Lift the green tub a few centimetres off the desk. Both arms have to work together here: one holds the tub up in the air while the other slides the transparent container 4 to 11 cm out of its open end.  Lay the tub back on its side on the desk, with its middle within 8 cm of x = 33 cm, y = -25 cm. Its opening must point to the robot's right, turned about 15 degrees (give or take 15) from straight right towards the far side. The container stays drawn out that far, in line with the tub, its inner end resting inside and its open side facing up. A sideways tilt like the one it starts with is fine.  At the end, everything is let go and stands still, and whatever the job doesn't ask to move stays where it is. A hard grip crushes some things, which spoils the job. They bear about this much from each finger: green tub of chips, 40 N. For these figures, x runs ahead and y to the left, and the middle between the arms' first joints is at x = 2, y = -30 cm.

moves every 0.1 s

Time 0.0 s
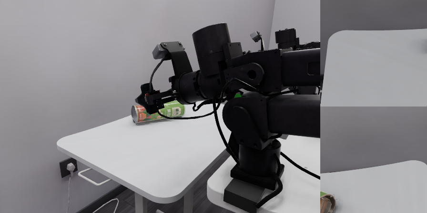C518 R574529483415520548551518584088 L494536379434533567571500570088

L501498508497506501500
L503495516493511502500
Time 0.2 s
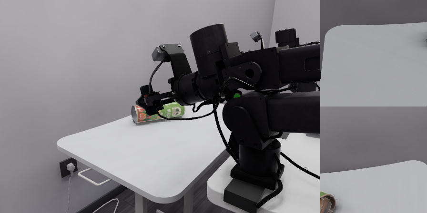C518 R574529483415520548551518584088 L494537379436536568573500569088

L504486530491520505500
L504482539489526507500
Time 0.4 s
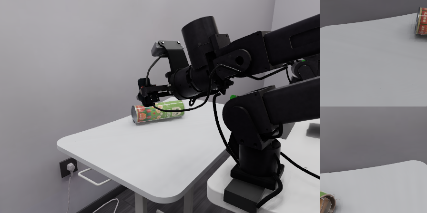C518 R574529483415520548551518584088 L495536385446543573582507557088

L504483548488532508500
L503484552487534508500
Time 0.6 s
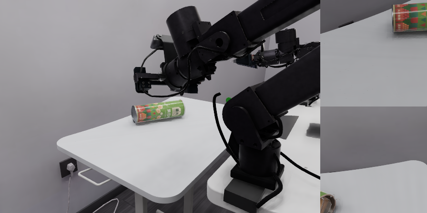C518 R574529483415520548551518584088 L496534394461549578592513538088

L503488556488536508500
L503493556488537508500
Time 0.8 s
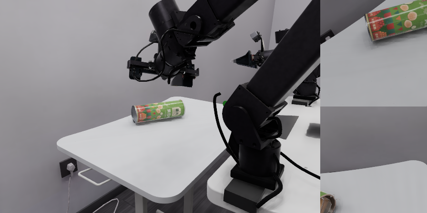C518 R574529483415520548551518584088 L495532405477554581597519515088

L505500556487538507500
L505503556488538506500
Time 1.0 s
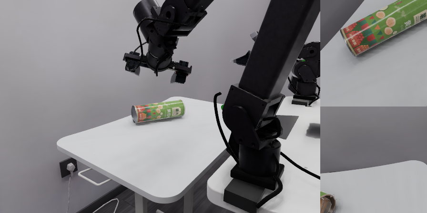C518 R574529483415520548552518584088 L495532417494561579597523490088

L507509555489538505500
L508513554489538504500
